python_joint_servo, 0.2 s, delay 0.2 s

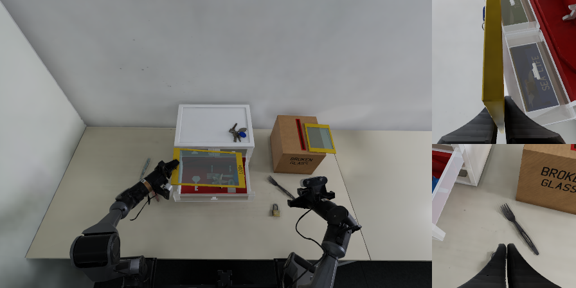R joints -33 50 -43 37 59 -57, 240 -313 259, 68 15 -72, 21 -98 -1, 0. L joints 4 83 -32 60 -56 62, 355 163 253, 74 -66 -12, 0 18 -98, 4. Camera -100 12 1055, 57 -1 -82, 1 -100 2
right.servo_j([-0.570, 0.878, -0.749, 0.643, 1.027, -0.990])
right.gripper.move(0.000)
left.servo_j([0.074, 1.443, -0.558, 1.041, -0.977, 1.074])
left.gripper.move(0.004)

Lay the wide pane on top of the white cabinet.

left.servo_j([0.321, 1.349, -0.461, 1.072, -1.151, 0.933])
left.gripper.move(0.000)
